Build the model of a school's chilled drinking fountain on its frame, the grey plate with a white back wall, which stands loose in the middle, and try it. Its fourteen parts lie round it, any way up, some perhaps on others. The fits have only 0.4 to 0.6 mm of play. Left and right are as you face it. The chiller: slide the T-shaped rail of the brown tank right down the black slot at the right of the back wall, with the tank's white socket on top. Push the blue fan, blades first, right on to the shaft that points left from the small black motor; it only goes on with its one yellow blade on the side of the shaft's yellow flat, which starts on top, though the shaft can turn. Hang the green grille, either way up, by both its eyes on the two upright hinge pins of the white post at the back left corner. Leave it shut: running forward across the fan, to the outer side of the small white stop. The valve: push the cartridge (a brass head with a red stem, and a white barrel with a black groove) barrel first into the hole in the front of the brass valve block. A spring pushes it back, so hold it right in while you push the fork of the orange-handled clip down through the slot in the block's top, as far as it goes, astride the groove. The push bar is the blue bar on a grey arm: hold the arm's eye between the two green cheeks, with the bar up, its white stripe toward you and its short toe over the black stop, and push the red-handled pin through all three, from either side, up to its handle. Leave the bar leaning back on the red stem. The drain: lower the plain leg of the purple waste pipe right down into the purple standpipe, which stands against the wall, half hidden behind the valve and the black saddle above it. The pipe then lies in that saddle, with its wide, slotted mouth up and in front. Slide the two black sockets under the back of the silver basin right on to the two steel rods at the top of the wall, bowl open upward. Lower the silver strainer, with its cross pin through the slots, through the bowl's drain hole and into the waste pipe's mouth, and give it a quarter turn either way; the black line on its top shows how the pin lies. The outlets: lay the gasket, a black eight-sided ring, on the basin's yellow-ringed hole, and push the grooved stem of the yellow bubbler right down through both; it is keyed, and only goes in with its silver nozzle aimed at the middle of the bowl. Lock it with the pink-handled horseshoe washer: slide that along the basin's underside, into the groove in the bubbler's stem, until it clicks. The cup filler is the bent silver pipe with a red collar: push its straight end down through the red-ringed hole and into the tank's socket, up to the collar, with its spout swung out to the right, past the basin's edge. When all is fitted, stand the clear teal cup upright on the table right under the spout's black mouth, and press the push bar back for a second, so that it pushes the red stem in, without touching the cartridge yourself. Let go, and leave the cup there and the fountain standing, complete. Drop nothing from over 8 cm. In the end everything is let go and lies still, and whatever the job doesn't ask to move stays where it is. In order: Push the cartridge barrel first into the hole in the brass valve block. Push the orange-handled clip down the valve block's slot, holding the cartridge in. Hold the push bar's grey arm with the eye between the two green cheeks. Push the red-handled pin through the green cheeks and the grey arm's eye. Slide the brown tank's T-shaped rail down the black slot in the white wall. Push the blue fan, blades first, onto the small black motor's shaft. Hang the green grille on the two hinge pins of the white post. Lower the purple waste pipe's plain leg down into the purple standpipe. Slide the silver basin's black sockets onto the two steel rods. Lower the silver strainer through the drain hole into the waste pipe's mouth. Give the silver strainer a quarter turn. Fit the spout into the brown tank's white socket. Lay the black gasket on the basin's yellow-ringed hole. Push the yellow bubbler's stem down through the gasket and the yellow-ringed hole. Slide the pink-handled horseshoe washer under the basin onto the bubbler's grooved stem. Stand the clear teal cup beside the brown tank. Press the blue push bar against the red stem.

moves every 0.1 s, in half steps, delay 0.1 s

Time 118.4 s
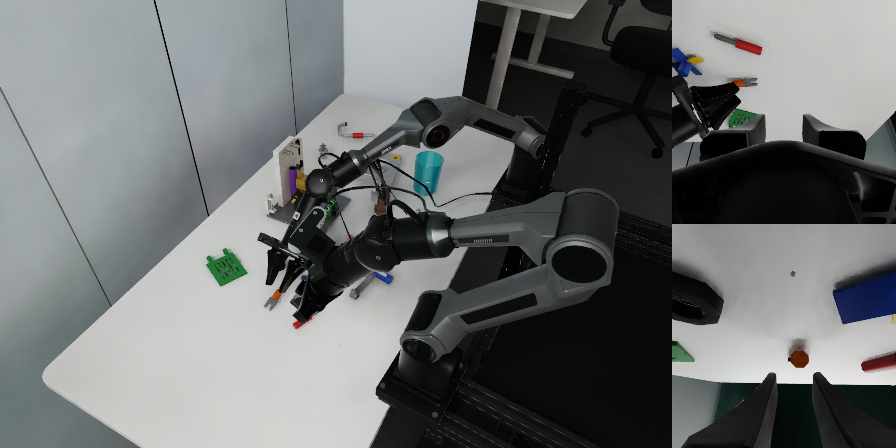C543 R464703421458566438584501445028 L481669387449582525455499411033

R503518489
R505518488
R504518486
R505516485
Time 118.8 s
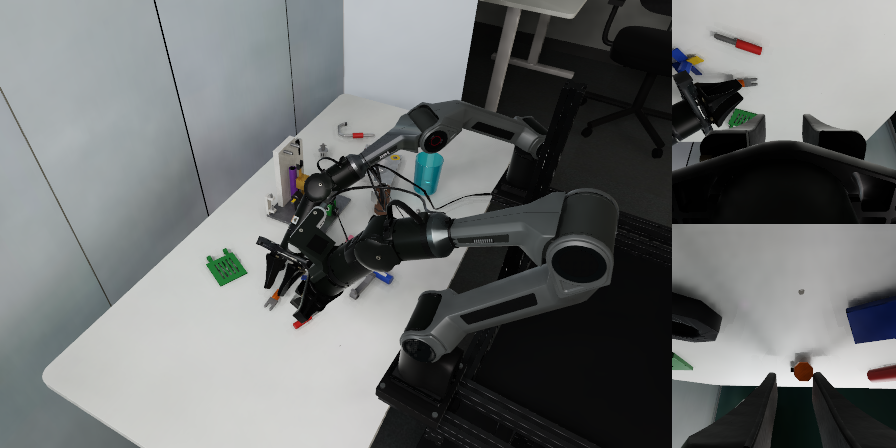C543 R463706420458566438583501445028 L481669387449582525455499411033

R508510486
R509506488
R508504490501496497472
R508502490501496497472
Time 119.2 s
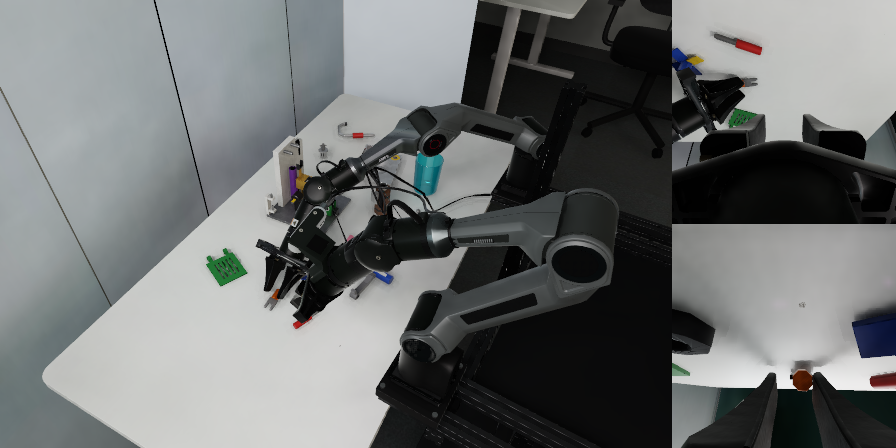C543 R463707420458566438583501445022 L481669387449582525455499411033

R508504490501496497486
R508504490501496497488
R509504492501496497488
R509502495499498498488
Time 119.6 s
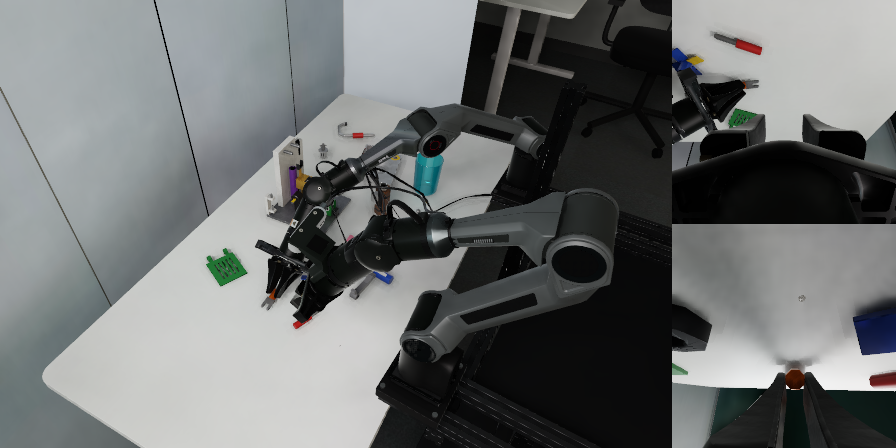C543 R463707419459567438584501445013 L481669387449582525455499411033

R505502497
R503504498
R503502498
R503502498
R503502498
R503502498
hold
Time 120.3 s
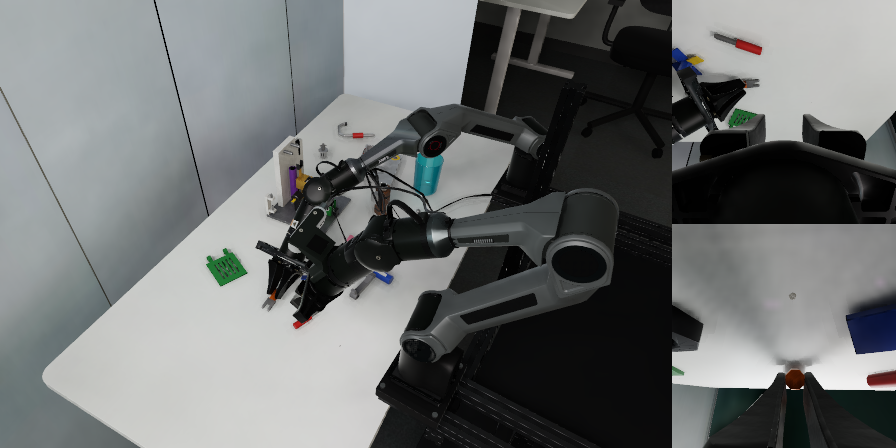C543 R463707419459567438584501446013 L481669387449582525455499411033

hold
hold
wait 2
R500480500
R497458499498502501490
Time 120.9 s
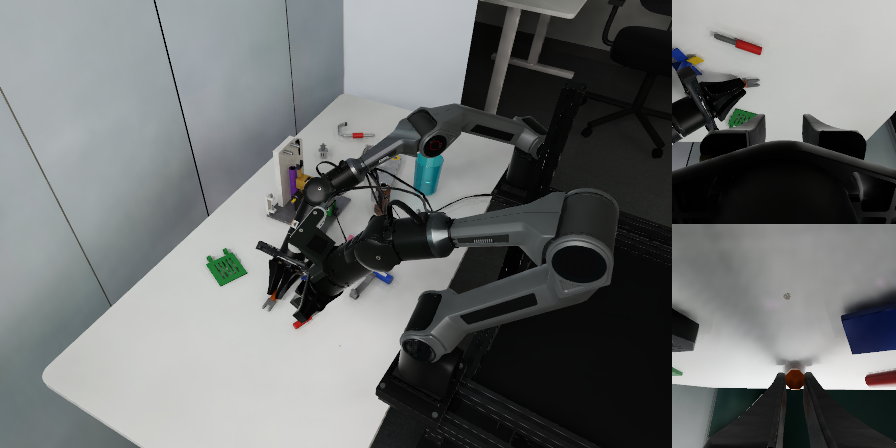C543 R463707419459567438584500446013 L481669387449582525455499411033

R496448505503498505490
R492438514508496509490
R494436534520488518490 L493490523507502500500
R500442551531480521490 L486480548517502502500
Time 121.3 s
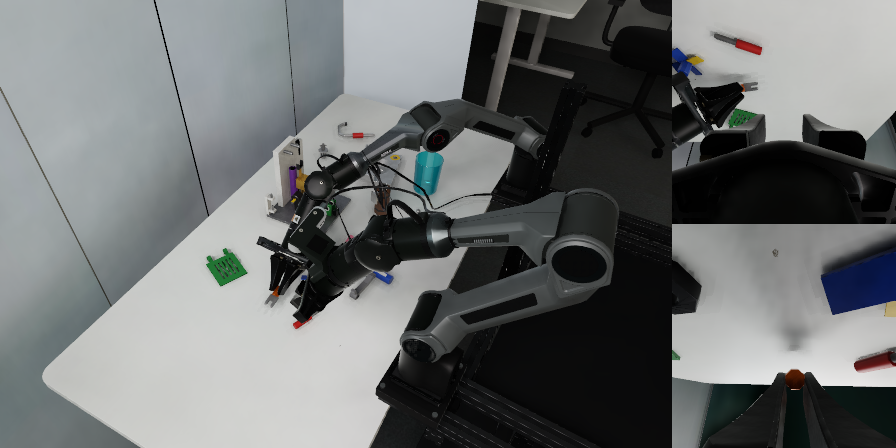C543 R465703418461568438585501448013 L481669387449582525455499411033

R504448574544472528490 L480472572524502502500
R508452588553466531490 L476470586531502501500
R508456604559462533490 L480474593532500500500
R507456612560460535490 L482476596534498499500
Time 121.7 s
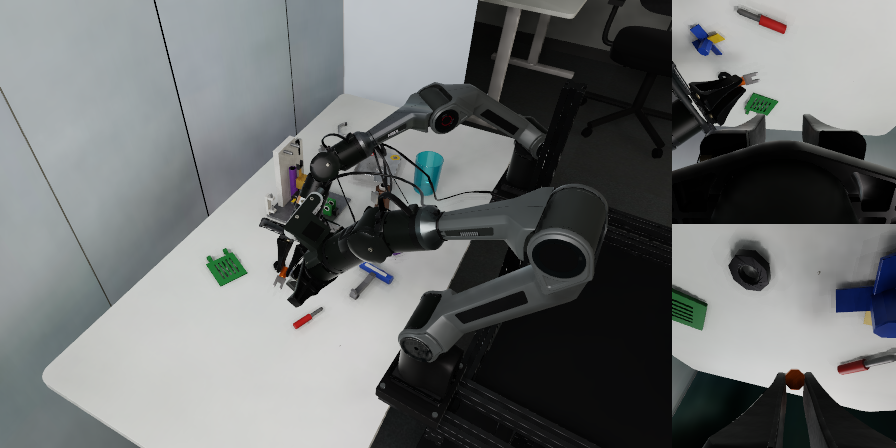C543 R469695427463577447592522468013 L478666397449578536452508413033

R510458612560458532490 L488482598531498498500
R511458614561456529490 L490484594531498498500
R513458613560456527490 L495490591530496496500
R514458615562456526490 L499492589530496496500
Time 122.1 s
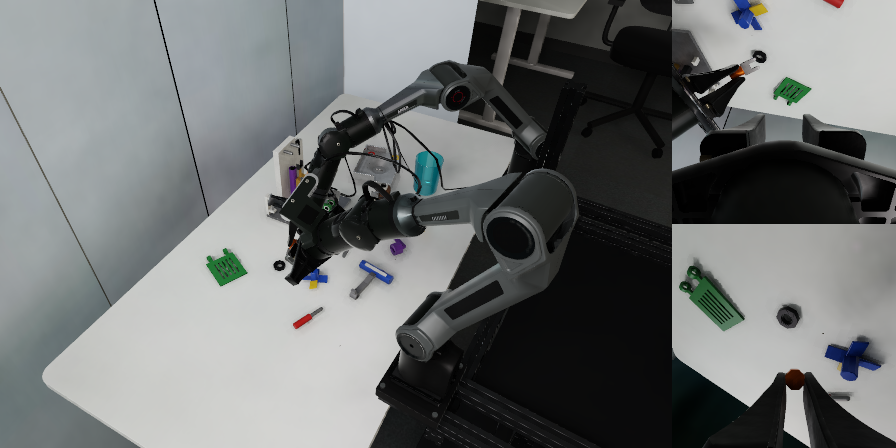C543 R474691442464586463592540503013 L477665412451573547451522415033

R513456617563456524490 L503494584527494496500
R513454617563454521490 L504496579526494497500
R511452618562454519490 L506500578524494498495
R510450619564454518490 L509502578524494498495
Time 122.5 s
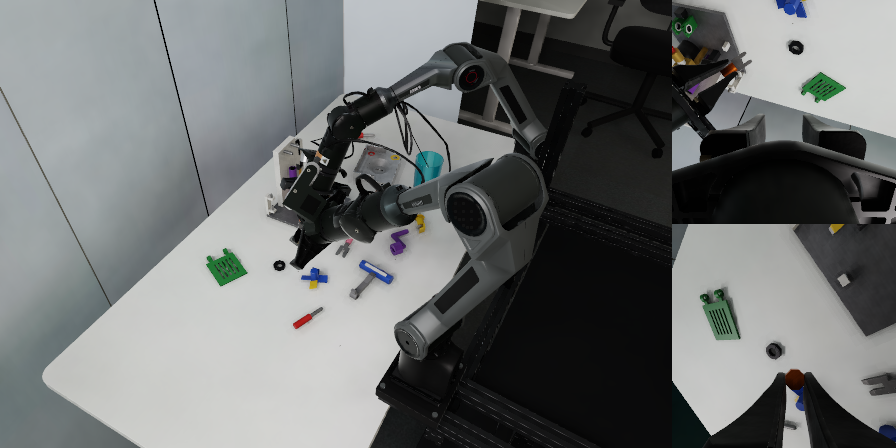C543 R479686459463591482582541541013 L478666425452568556452533418032

R506450617565454515490 L513504578524492498495
R503448616565456513490 L515506577524492498500
R497448610562460510490 L516508574522490499500
R493450604556464509490 L516510572522490501500
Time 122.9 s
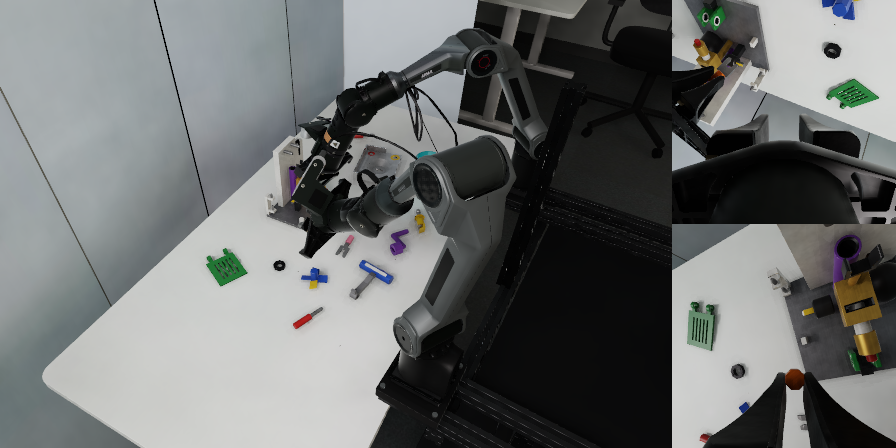C543 R482680475461592503564525572013 L481669436451562561454542421027

R490458589548470507490 L520512570520490502500
R487466577541476506490 L521514567520488502500
R485478557531482505490 L522514566518488503500
R484486544522488506490 L521514564518488503500
